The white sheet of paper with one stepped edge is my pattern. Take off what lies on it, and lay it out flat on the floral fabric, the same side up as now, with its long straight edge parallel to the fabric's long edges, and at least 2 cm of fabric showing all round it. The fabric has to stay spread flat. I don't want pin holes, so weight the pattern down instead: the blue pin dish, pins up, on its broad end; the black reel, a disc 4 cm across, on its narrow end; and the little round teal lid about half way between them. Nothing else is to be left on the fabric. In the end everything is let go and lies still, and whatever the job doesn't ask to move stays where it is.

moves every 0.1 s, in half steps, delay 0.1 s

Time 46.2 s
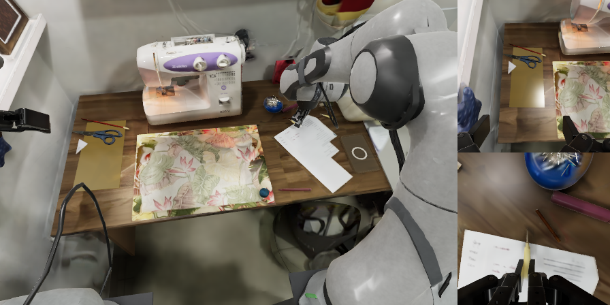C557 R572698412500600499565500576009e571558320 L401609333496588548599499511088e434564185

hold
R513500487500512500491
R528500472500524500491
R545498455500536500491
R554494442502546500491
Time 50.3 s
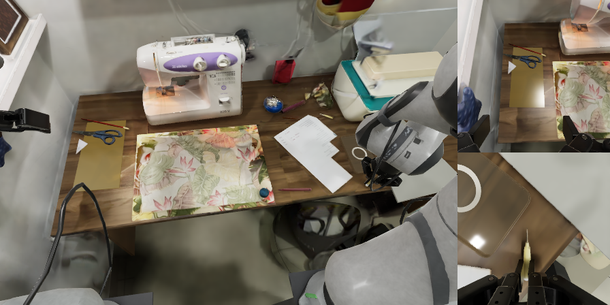C557 R626703352499600499572500431009e585545299 L401609333496588548599499511088e434564185

R515506513
R509504509
R504502504
hold
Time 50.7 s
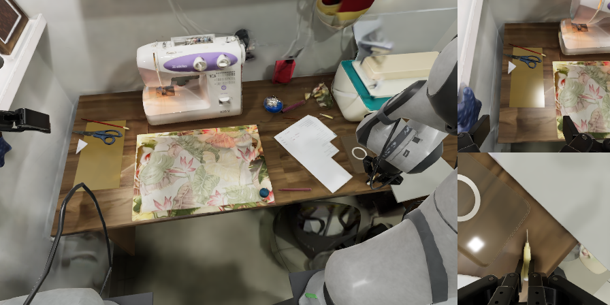C557 R629704354500600499573500432009e585546301 L401609333496588548599499511088e434564185

hold
R498496500
R498496498
R498496498
R498496498
R498496498
R498496498
R498496498
R498496498502502500515
R498496498502500500515
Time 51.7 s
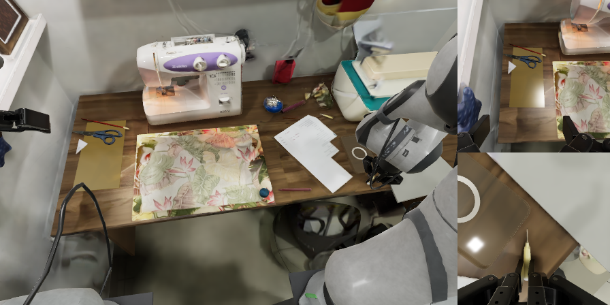C557 R629704354500600499573500432009e585546302 L401609333496588548599499511088e434564185

R496496500502500500515
R496498500502500500506
R496498498
R496500498
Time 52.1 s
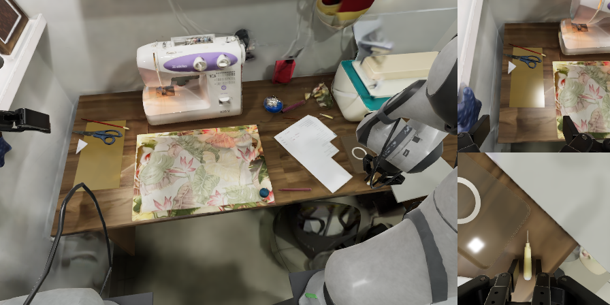C557 R629704355500600500573500431024e585546302 L401609333496588548599499511088e434564185

R496500496
R496500498
hold
hold
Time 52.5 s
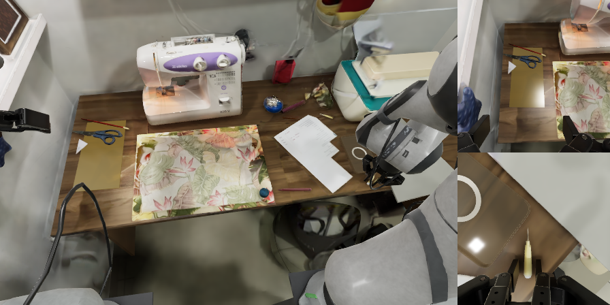C557 R628704354500600500573500431024e585545300 L401609333496588548599499511088e434564185

hold
R502478500
R500456500
R483444517498502500500
R458438533498506502500
R448450535496506502500
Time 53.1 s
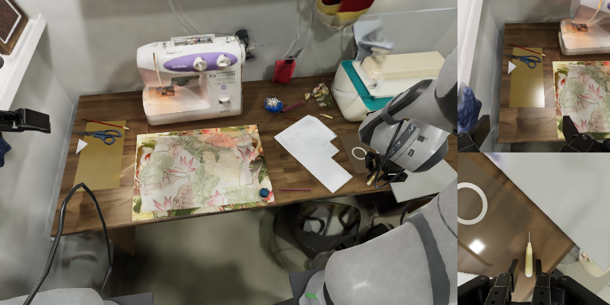C557 R629699356501600502573500432024e585544297 L401609333496588548599499511088e434564185

R437468544496506502500
R437484548494508502500
R440494550492508501500
R438498558490508499500
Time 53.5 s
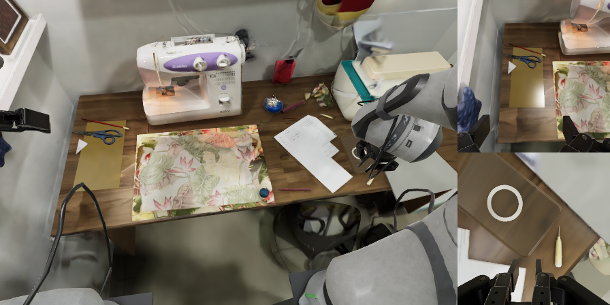C557 R620694363500600504572503431024e582542293 L401609333496588548599499511088e434564185

R437500566490508499500
R443504566490508499500
R443508568490508497500
R445512570490510497500
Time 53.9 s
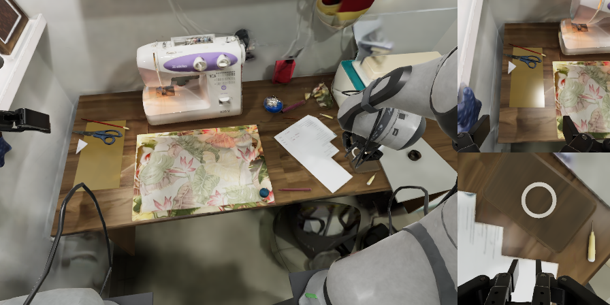C557 R609691372499600504571504429024e580542294 L401609333496588548599499511088e434564185

R445514568490510497500
R443516572490510497500
R439516574490510497500
R441516572490510499500
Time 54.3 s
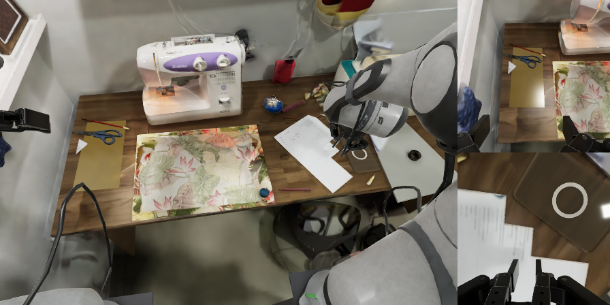C557 R599691383499600505569504427024e576544299 L401609333496588548599499511088e434564185

R439518572488510499500
R439518574488510497500
R441518572490510497500
R439518574490510497500
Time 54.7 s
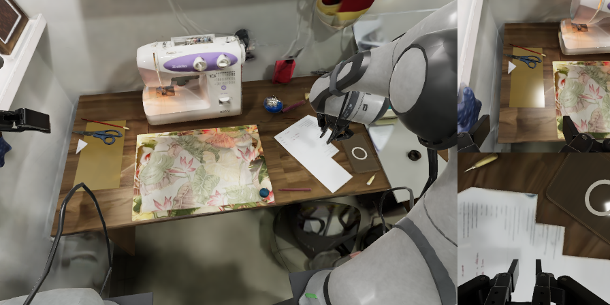C557 R589690393499600504567504426024e572546304 L401609333496588548599499511088e434564185

R437520574490510497500
R439520570490510497500
R441520570490510497500
R446520564490510497500
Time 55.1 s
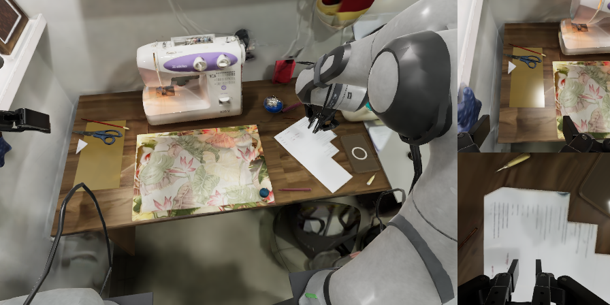C557 R581690401498600504565504424024e569549308 L401609333496588548599499511088e434564185

R452520557490510497500
R459522547490508495500
R470522534490508495500
R476522528490508495500
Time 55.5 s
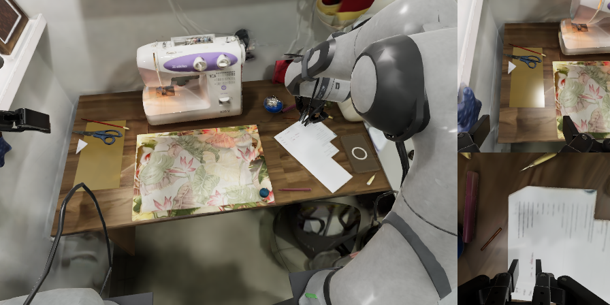C557 R574689410498600504563504423024e566552312 L401609333496588548599499511088e434564185

R478522525490506497500
R480520523490506497500
R481520521490506497500
R481520519490506497500
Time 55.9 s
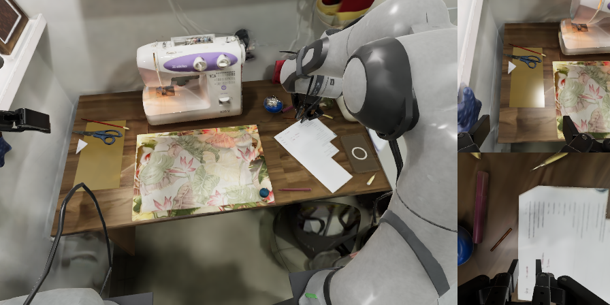C557 R571689413498600504563504422024e565554314 L401609333496588548599499511088e434564185

R481520517490506495500
R481520517490506495500
R485522511490506495500
R489522507490506495500
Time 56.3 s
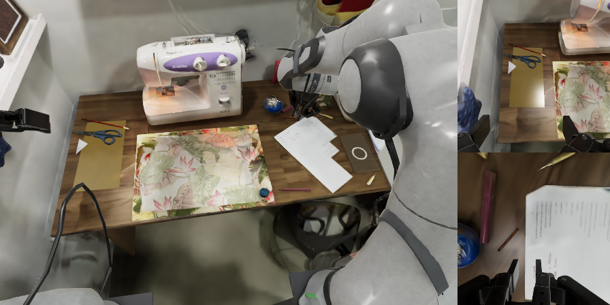C557 R569689415498600504562504422024e564555315 L401609333496588548599499511088e434564185

R494522504490504495500
R496520502490504495500
R496520502490504495500
R496520500490504495500
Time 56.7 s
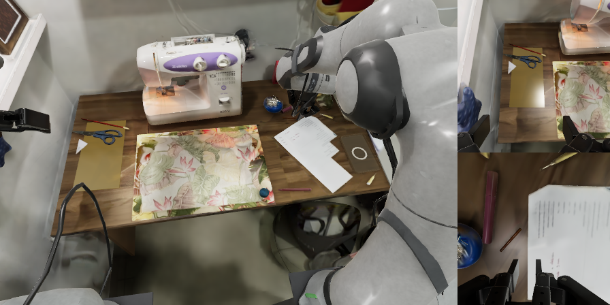C557 R569690415498600503562504422024e564556316 L401609333496588548599499511088e434564185

R498518502492504495500
R502514502496502496500
R506508502
R506500500
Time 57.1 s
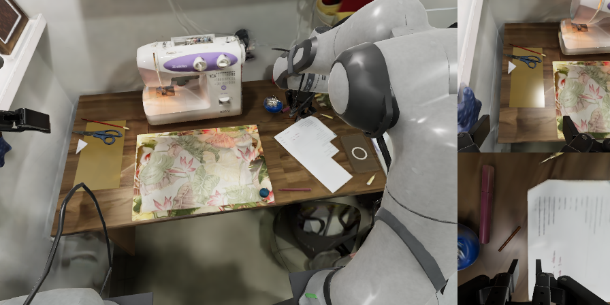C557 R568692415499600500561501420024e562557318 L401609333496588548599499511088e434564185

R506496498
R504494498
R502494496
R498496496
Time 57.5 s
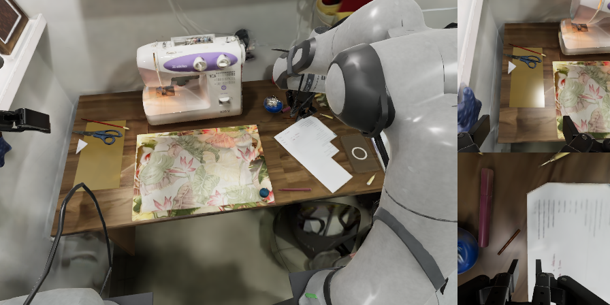C557 R568693416500600500560500420024e562558318 L401609333496588548599499511088e434564185

R498496496
R498496496
R498496496
R498496496
R498496496
R498514496
R498532494
R498534494
R498544498
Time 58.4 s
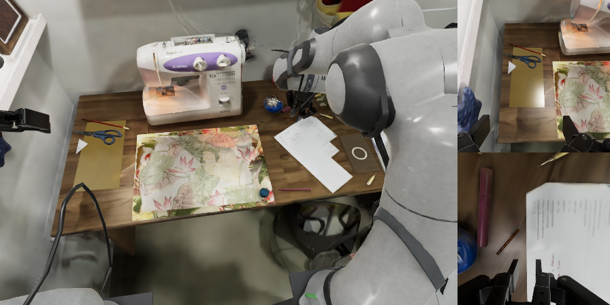C557 R568693415501600499561499421024e562558319 L401609333496588548599499511088e434564185

R498550504
R499552508
R499552512
R501548514
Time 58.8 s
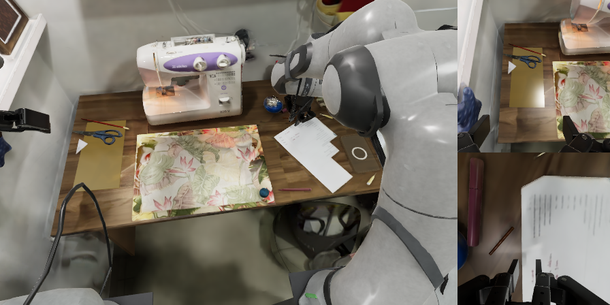C557 R568697413501600498561497421024e561560320 L401609333496588548599499511088e434564185

R501544516504502504500
R501540516506502504500
R499538518506502504500
R499536520506502504500
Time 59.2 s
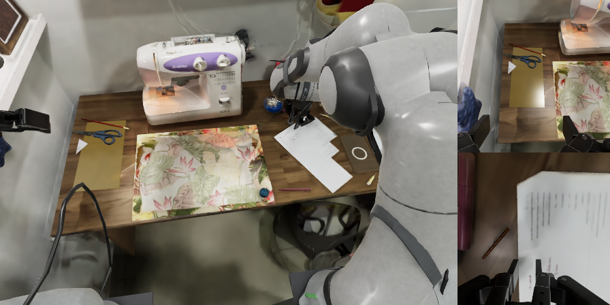C557 R569701413502600497561497421024e561561322 L401609333496588548599499511088e434564185

R497532520506500504500
R499526520506500504500
R499522522506500504476
R499520522506500504476
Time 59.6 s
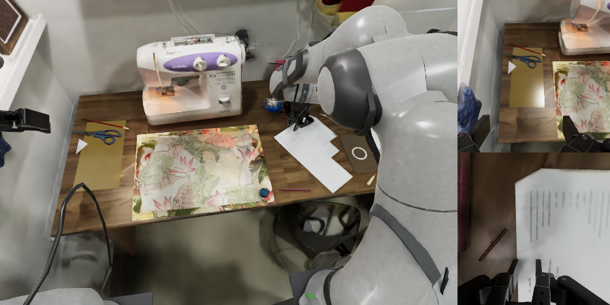C557 R568703412502600497560497420023e561562322 L401609333496588548599499511088e434564185

R499518522506500504479
R499518522506500504489
R501518520
R501514514
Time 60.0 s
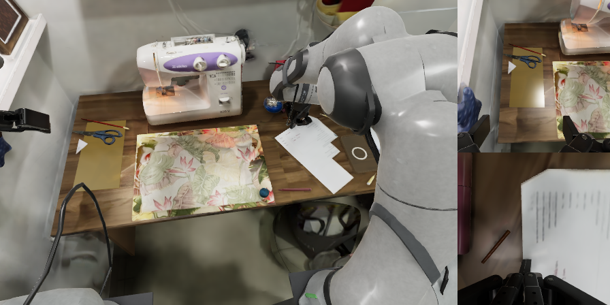C557 R568704414500600499560499420000e561563323 L401609333496588548599499511088e434564185

R501508508
R500504506
R500504502
R500504500
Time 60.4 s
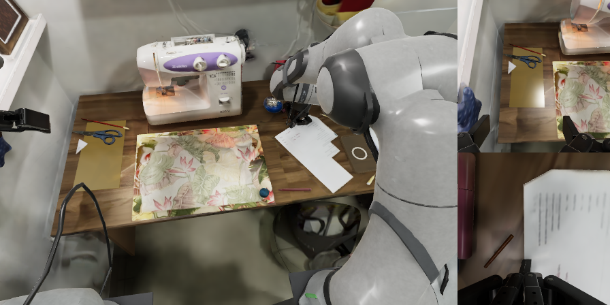C557 R568705415499600499560500420000e561564324 L401609333496588548599499511088e434564185

R500504500
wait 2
R500504498
R500504498
R500504498
R500504498
R500504498
R500504498
R500504498
R500504498
R500504498
R500504498
R500504498
R500504498
R500496498500500498524
R500490498500500498524
R502480498500500498522
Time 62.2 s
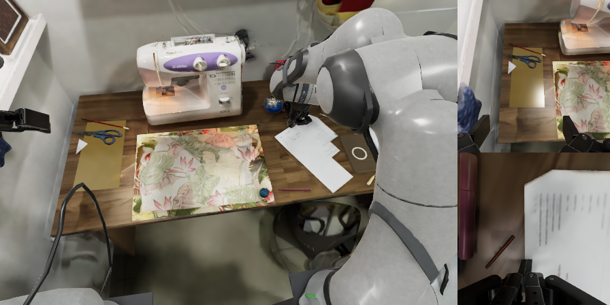C557 R568705416499600500561501420012e561564324 L401609333496588548599499511088e434564185

R508472497498500498512
R518476501
R524480506
R528486506
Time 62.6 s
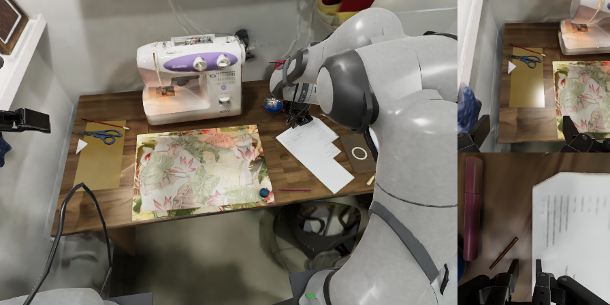C557 R569704417500600501560501420024e562564324 L401609333496588548599499511088e434564185

R528488504
R520494499
R512498497
R508502495
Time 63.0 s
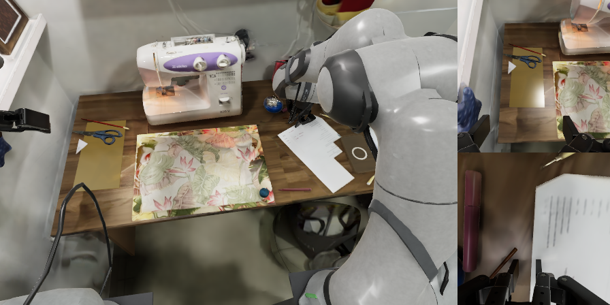C557 R571705419500600502560501420024e562565325 L401609333496588548599499511088e434564185

R507506492
R507508492
R507508492
R507508492
R507508492496502500475
R507508492496502500475
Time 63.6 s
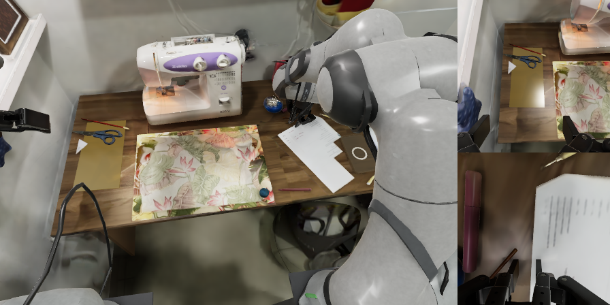C557 R571705419500600502560501420023e562565325 L401609333496588548599499511088e434564185

R507508492496500500478
R503504490496500500489
R501504490
R501502490
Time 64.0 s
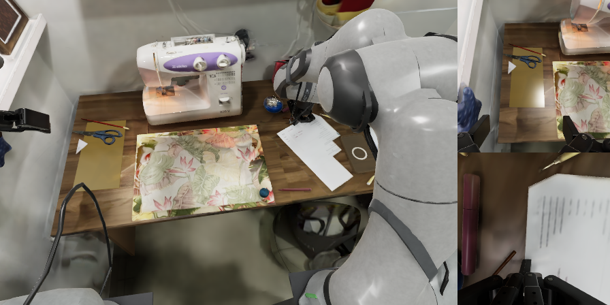C557 R572705419500600502560501420000e563565325 L401609333496588548599499511088e434564185

R501502490
R501502490
R501502490
R501502490
R501502490
R501502490
R501502490
R501502490
R501502490
R501502490
R501502490
R501502490
R501502490
R501502490
R501502490
R501502490
R501502490
R501502490
R501502490
R501486490
R501470490
R501456490
R501444492
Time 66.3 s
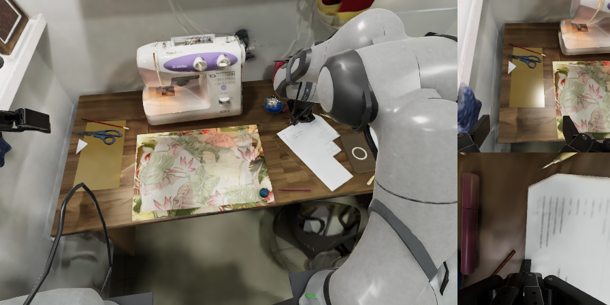C557 R572705418500600501560501420000e563565325 L401609333496588548599499511088e434564185

R502446494
R502446496
R502452498
R502456498
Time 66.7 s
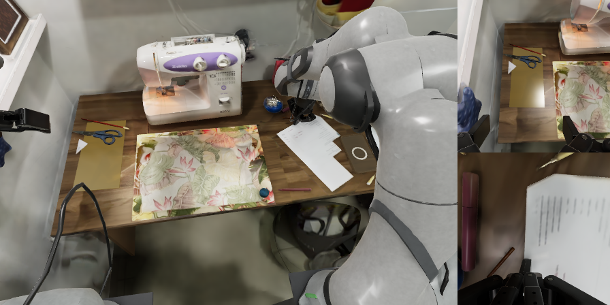C557 R572703418499600499560500420000e563564325 L401609333496588548599499511088e434564185

R502458498
R502460498
R500462496
R500472494
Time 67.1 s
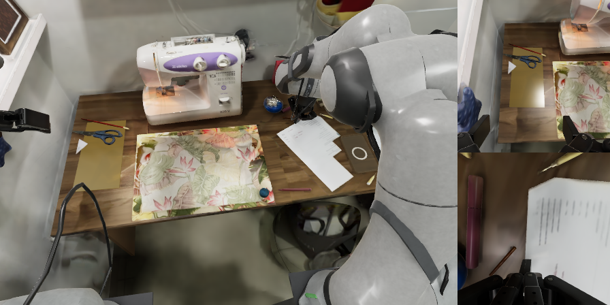C557 R572700418500600500561500421000e563563324 L401609333496588548599499511088e434564185

R501486492
R501500490
R501508492
R500508496
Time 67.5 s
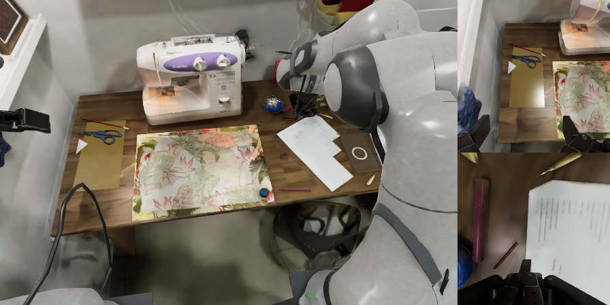C557 R572697418500600500560500420000e563561322 L401609333496588548599499511088e434564185

R500506502
R500502506
R501502508
R501502508
R501502508
R501502508
R502502506
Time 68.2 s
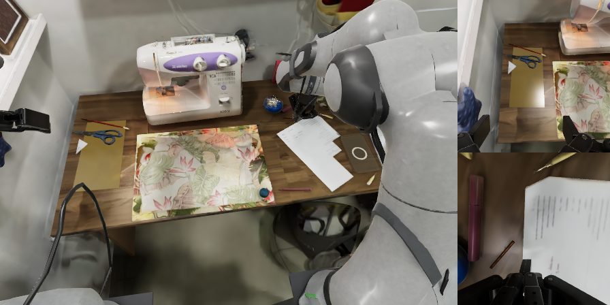C557 R572697417500600499560499420000e563561322 L401609333496588548599499511088e434564185

R502502506
R500502504
R500504502
hold
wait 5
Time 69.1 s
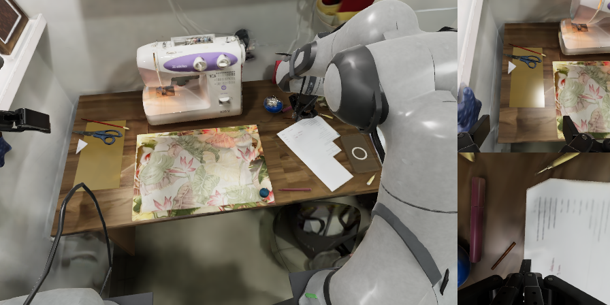C557 R572698417500600500560500420000e563561322 L401609333496588548599499511088e434564185

hold
hold
hold
hold
R500498502500500500518
